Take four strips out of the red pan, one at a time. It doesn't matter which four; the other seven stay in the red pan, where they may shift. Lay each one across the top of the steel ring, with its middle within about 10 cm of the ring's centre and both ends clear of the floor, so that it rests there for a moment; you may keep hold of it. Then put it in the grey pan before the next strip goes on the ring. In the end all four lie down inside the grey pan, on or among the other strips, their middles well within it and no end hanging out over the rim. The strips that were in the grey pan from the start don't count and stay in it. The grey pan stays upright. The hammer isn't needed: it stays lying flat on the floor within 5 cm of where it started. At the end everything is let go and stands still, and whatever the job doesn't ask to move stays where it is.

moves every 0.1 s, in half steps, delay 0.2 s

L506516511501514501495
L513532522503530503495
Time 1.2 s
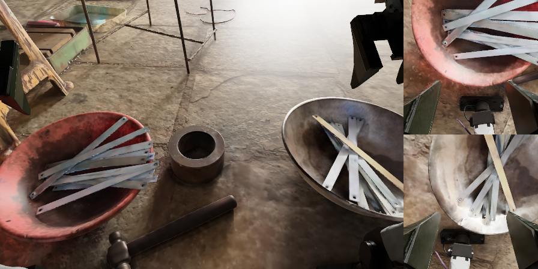C546 R582568346492587548599503511087 L406566332492587549599503513087

L525560541506556502488
L540570557513580503491
L549574571521596503485
L553572579526606504490
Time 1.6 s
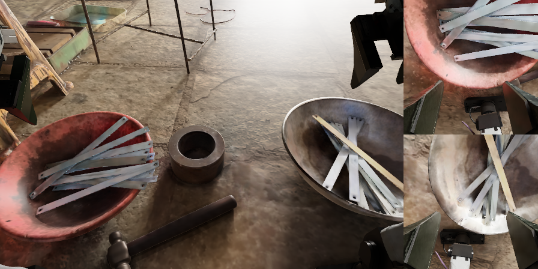C546 R582568346492587548599503511087 L407575334498589545600503500077

L552572586529610504485
L553578590527612503491
L551578581524614500489
L551570569523614499494
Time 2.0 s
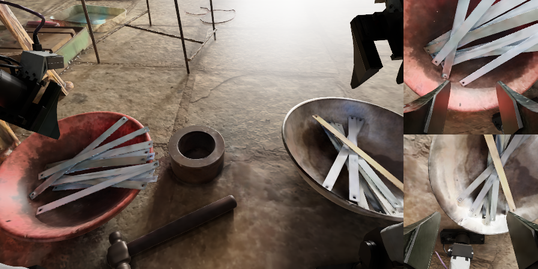C546 R582568346492587548599503511087 L413589342518587546589505455059

L552566562521592497491
L557568556518568498494
L555560546515542495495
L550554537511526494500
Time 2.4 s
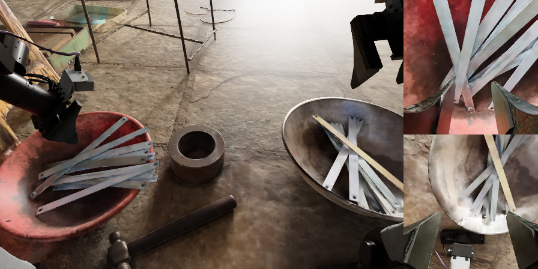C546 R582568346492587548599503511087 L418603352537585536558509419047

L536532526508514494500
L525514517507510493500
L519504509504506493500
L517502502501506493500
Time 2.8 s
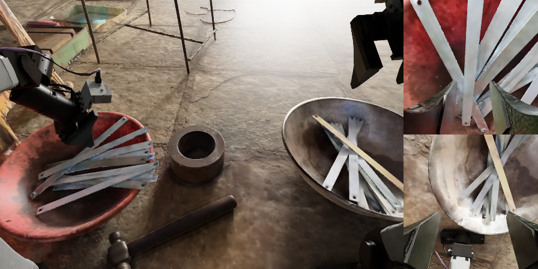C546 R582568346492587548599503511087 L423611357541584535548513413044

L517504499500506492500
L518504498498506490500
L517504496498506493500
L513506498497504495500
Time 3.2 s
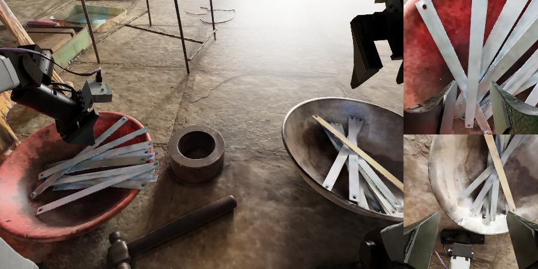C546 R582568346492587548599503511087 L423611358542583536547514413044

L508504497
L504502496
L501500496
L501500496
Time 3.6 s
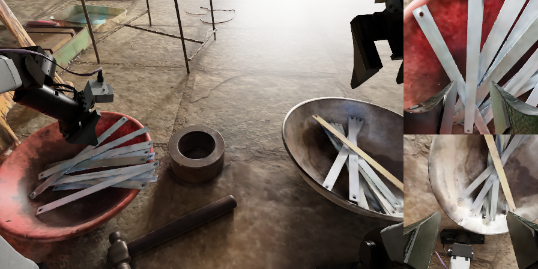C546 R582568346492587548599503511087 L425611359544582535546513412044

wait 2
L507516504494502500500
L516532512490506499500
L524546518487508499500
L526546525487510499500
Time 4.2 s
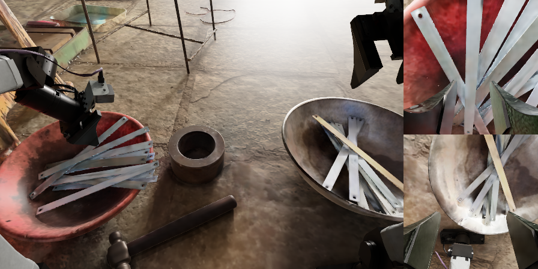C546 R582568346492587548599503511087 L426613359545583534545511412044

L520528529494508500500
L514514529499506501500
L511510523500504500500
L511510523500504500500
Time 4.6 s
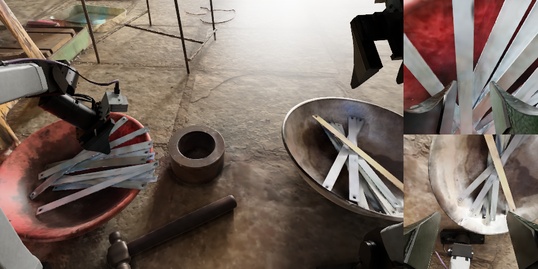C546 R582568346492587548599503511087 L430623360548585523541501409044

L505504521
L502496518
L500492518
L500492518
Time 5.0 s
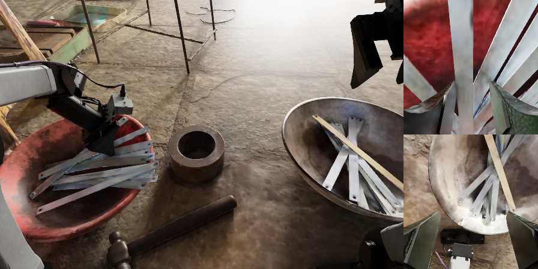C546 R582568346492587548599503511087 L432625360548585519539499408044

L500492518
L500492518
L499492516
L499494510
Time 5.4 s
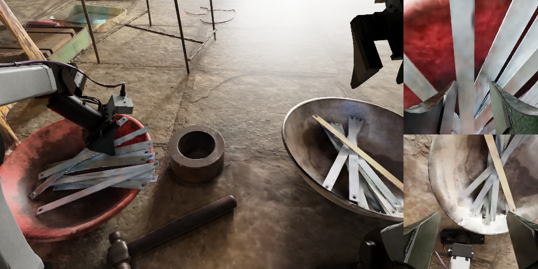C546 R582568346492587548599503511087 L432625361548585520539499408044

L499496507
L499496504
L500496503
hold
hold
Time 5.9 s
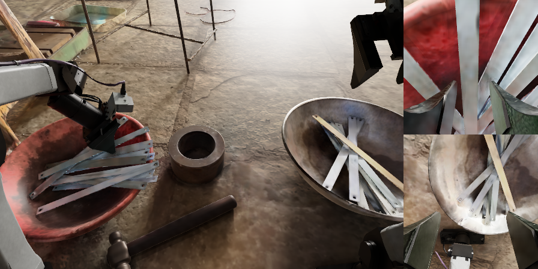C546 R582568346492587548599503511087 L432625362548585520539500408044

hold
L499500499500500500460
L499502499500500500460
L499502499499500501475
L499502499499500501480
